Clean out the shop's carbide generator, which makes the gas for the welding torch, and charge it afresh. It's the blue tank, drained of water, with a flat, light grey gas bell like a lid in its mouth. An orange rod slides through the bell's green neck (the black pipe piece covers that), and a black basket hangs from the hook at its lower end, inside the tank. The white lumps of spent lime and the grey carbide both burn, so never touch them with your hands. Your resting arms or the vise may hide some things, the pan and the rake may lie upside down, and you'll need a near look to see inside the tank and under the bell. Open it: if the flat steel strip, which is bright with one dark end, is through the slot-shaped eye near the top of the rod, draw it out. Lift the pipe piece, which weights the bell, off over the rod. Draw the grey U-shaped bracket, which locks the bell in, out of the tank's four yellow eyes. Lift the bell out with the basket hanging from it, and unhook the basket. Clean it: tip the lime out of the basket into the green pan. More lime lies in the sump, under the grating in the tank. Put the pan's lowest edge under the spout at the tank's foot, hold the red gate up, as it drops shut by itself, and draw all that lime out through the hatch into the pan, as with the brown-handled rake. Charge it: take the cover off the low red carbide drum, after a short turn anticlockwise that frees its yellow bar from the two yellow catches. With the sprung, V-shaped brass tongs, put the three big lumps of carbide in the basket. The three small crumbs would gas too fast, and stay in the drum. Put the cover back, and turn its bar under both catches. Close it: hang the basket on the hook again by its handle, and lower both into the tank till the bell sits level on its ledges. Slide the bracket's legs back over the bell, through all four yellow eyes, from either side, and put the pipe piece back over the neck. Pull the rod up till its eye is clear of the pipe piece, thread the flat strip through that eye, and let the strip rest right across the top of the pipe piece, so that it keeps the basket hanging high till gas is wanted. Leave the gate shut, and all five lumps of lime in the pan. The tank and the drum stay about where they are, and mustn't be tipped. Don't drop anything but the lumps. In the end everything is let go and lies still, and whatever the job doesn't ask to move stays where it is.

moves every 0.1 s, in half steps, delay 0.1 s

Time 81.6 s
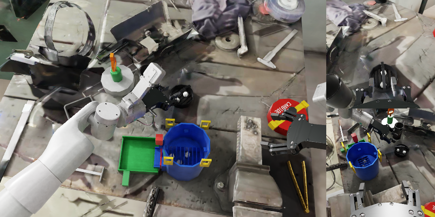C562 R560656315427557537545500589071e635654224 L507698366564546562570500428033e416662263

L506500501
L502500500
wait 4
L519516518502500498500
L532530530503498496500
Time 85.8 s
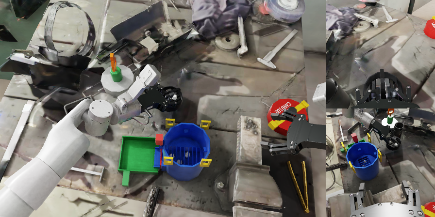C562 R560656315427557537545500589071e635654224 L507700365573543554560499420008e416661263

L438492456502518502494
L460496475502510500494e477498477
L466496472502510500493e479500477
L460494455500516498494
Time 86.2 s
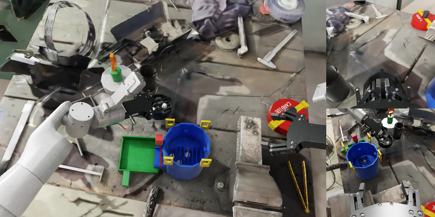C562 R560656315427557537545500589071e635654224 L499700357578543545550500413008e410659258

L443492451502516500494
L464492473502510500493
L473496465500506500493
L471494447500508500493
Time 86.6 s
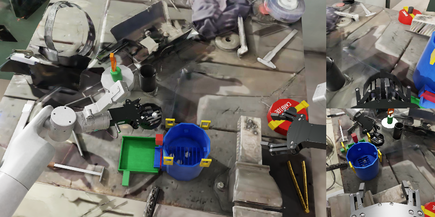C562 R560656315427557537545500589071e635654224 L491699349582543537542500409008e404657253

L461496437500510500493
L477496461502506500494
L484498458
L486496441502502500493
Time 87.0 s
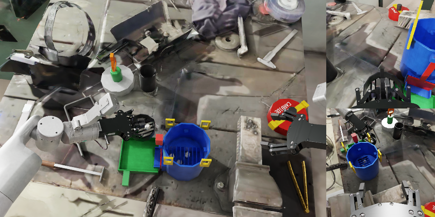C562 R560656315427557537545500589071e635654224 L486699338584543533537500407008e399653246

L481498434
L486498455
L491498463
L493498465
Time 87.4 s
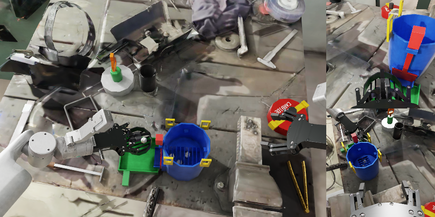C562 R560656315427557537545500589071e635654224 L483698328584543533536500407008e395649238

L491498467
L492498473
L495498478
L496498482
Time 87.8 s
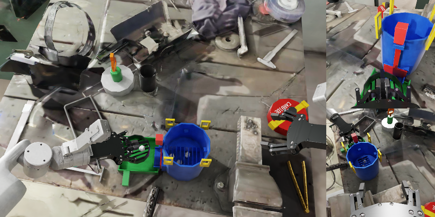C562 R560656315427557537545500589071e635654224 L482699322584543533536500407008e393646233

L496496484
L496496486
L498496486
L496498486
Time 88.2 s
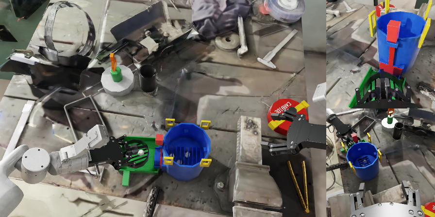C562 R560656315427557537545500589071e635654224 L482699318584543533536500407008e392644231

L497498492
L498498498
L500496500
L500496500
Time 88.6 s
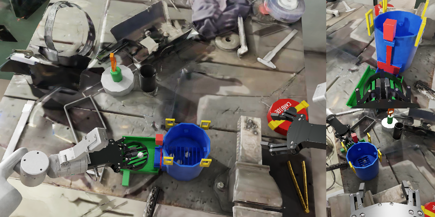C562 R560656315427557537545500589071e635654224 L481699317584543533536500407008e391644230

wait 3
L500498500538520513493
L500498500577540530493
L498500502589544534493
L500498502589544532494
L502498502587546533494
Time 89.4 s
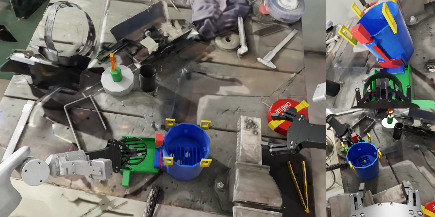C562 R560656315427557537545500589071e635654224 L481698317584543533505555416008e391644230

L502498502587546533494
L503494504589544532493
L501494504585540529494
L502494500553526517493
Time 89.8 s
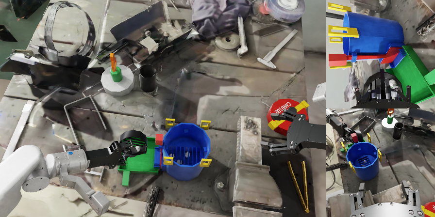C562 R560656315427557537545500589071e635654224 L481699317584543533466589471008e392644230

L502496500545524516494
L500498502560530524493
L502496502566532525493
L504494501568534523493
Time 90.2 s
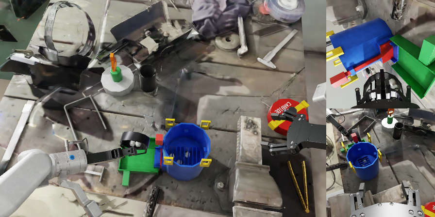C562 R560656315427557537545500589071e635654224 L481699317584543532450584518008e391644230

L502494502568534523493
L500496502566532523494
L502496500566532523493
L502498500566534523493
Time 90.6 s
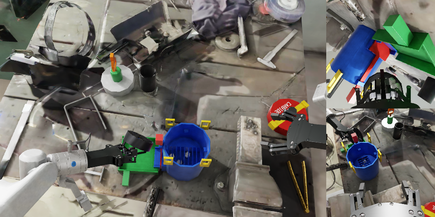C562 R560656315427557537545500589071e635654224 L481698317584543533448552567008e391644230

L502498500538520513494
L500498500508504503494
hold
hold
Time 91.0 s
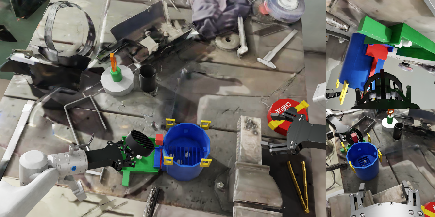C562 R560656315427557537545500589071e635654224 L481698317585543532453531583008e391644230

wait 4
L500498502462480485493
L500498502423460470493
L500500500413456467493
L500500500413458467494
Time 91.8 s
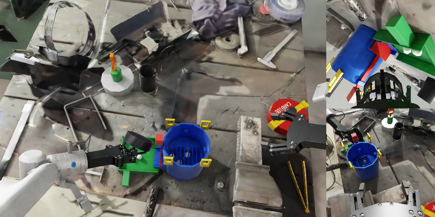C562 R560656315427557537545500589071e635654224 L481698317584542533446565554008e391644230

L500500500413458465494
L500500502419460469493
L502502500449476481493
L502502498447474479493
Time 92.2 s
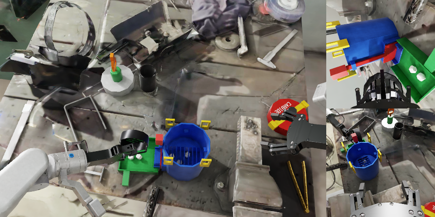C562 R560656315427557537545500589071e635654224 L481698317584542533458590491008e391644230

L500500500428464471493
L500502500449476481493
L500502500445474479493
L500500500421460470493
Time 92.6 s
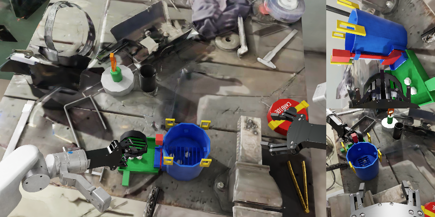C562 R560656315427557537545500589071e635654224 L481698317585542532480582446008e391644230

L500502498411456468493
L500500498411458466494
L500500498413458465494
L500500500413456467493
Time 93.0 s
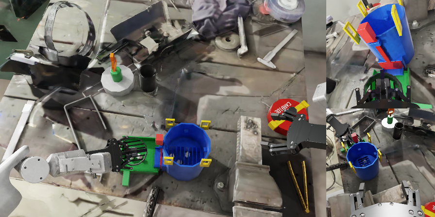C562 R560656315427557537545500589071e635654224 L481698317585542532520531407008e392644230

L508502527451476482494
L514500557491496495494
L518494570
L518496570e527550549
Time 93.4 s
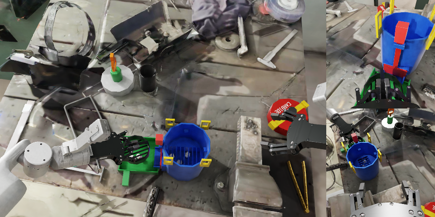C562 R560656315427557537545500589071e635654224 L483699324585543532536499407008e393648235

L520496574e531552550
L519498568
L525500565500498500493
L531496568502496500493
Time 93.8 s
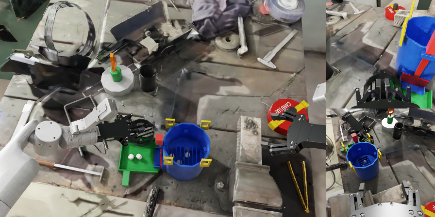C562 R560656315427557537545500589071e635654224 L486699338584543532536499407008e400656245

L537494564
L540498559500496500493
L548500558500492500493
L549500552502492498493
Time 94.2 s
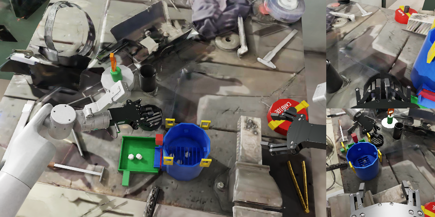C562 R560656315427557537545500589071e635654224 L493699350583543535539500408008e407660255

L553502547502494498494
L555504549500492500493
L558502545500492500493
L558502545502492500493
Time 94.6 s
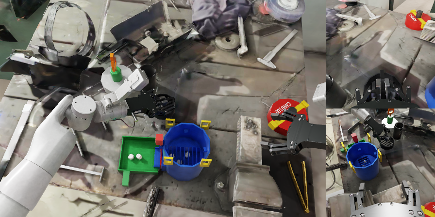C562 R560656315427557537545500589071e635654224 L503700360581543540545499411008e416664263

L559504547502492500493e557522533
L556504543502494500493e559520530
L556504543500492498493
L554508543500492498493
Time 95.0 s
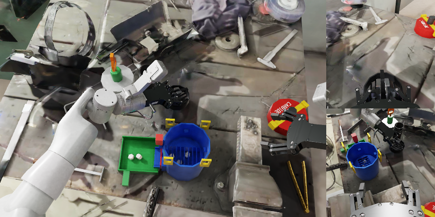C562 R560656315427557537545500589071e635654224 L514702369578543545550500414008e427667269

L551502537502494498493
L536502525
L518514516
L509524509500498500493
